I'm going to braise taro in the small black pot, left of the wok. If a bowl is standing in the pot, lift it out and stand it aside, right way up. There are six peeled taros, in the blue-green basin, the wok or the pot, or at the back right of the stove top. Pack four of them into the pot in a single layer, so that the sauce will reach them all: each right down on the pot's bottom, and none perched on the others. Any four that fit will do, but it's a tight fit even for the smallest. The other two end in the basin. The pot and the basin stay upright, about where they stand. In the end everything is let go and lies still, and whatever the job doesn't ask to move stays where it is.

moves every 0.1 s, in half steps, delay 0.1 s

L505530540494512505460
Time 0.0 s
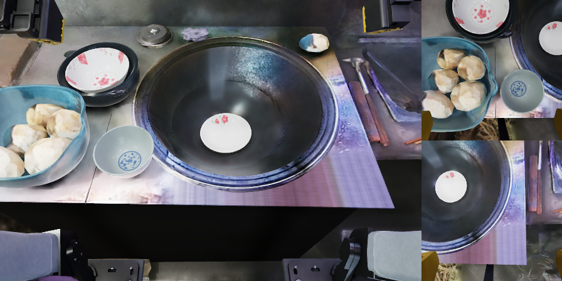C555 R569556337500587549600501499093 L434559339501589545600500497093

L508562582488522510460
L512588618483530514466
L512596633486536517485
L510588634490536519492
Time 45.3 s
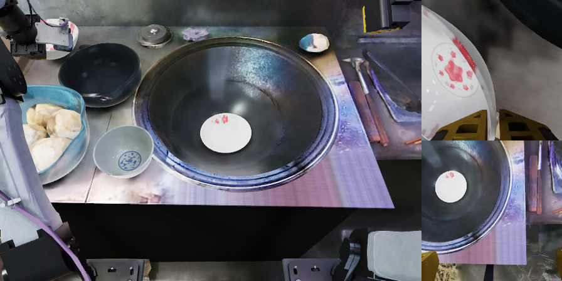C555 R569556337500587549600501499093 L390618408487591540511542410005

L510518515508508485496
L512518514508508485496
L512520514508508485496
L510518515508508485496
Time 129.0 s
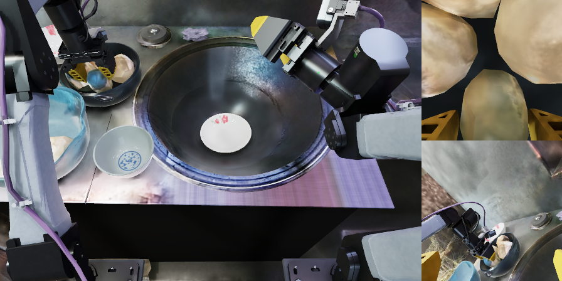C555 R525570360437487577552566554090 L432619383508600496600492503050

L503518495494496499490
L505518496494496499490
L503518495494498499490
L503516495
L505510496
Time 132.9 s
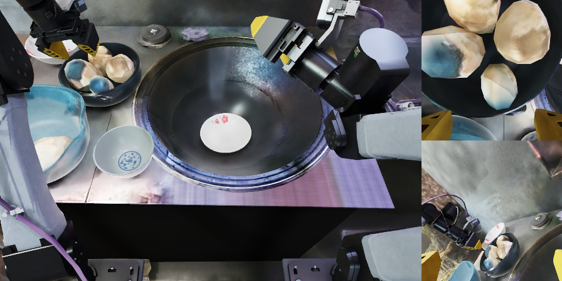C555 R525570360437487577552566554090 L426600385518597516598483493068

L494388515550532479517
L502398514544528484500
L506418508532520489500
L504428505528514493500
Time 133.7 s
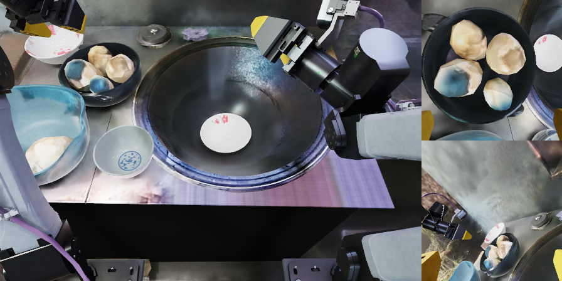C555 R525570360437487577552566554090 L423589389533589532593475474092

L499454496513502497500
L500460497510502500500
L503478500506502501500
hold
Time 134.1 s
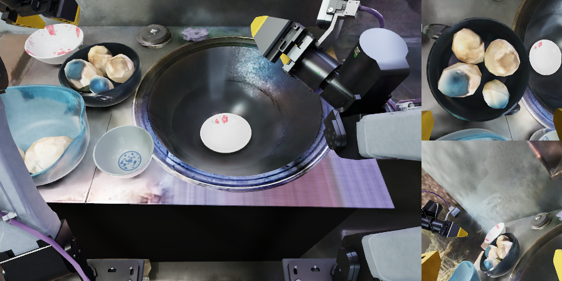C555 R525570360437487577552566554090 L423582388534587537593476471092

L503512500
L501512502
L501512502
L501512502
L501510502
L501510502
L501510502
L498510501
L498510501
L498510501
L498510501
L498510501
L498510501
L498510501
L497510500
L497508500
L499506498
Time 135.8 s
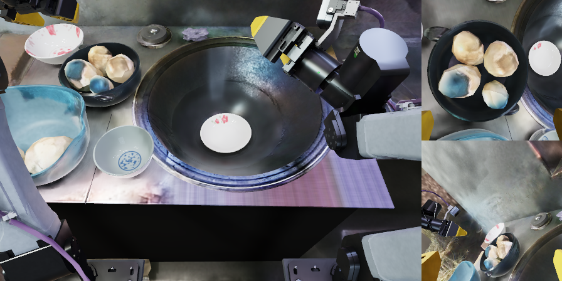C555 R525570360437487577552566554090 L423582388534586537593476471092

L499504498
hold
hold
hold
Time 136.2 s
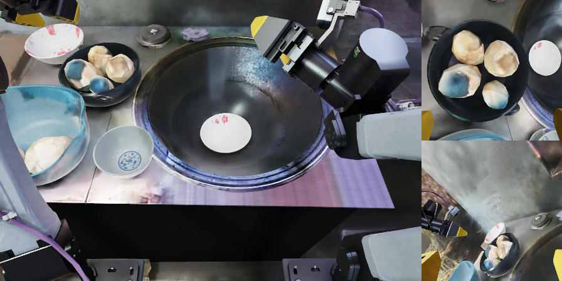C555 R525570360437487577552566554090 L423582388534586537593476471092

hold
hold
hold
hold
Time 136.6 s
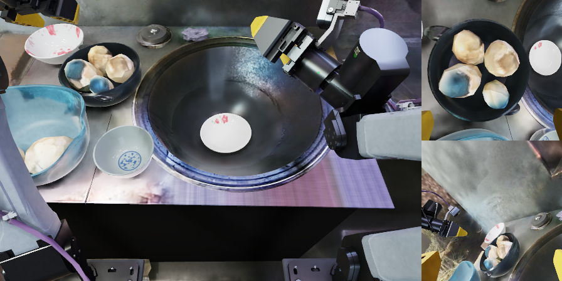C555 R525570360437487577552566554090 L423583388534587537593476471092

hold
hold
hold
hold
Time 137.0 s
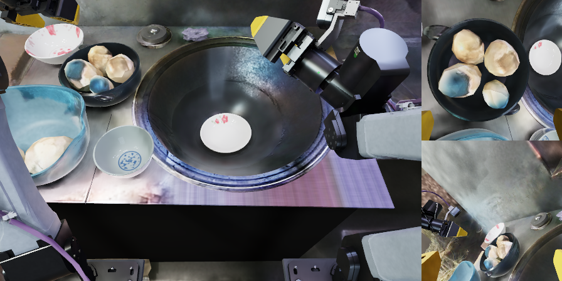C555 R525570360437487577552566554090 L423583388534587537593476471092

done
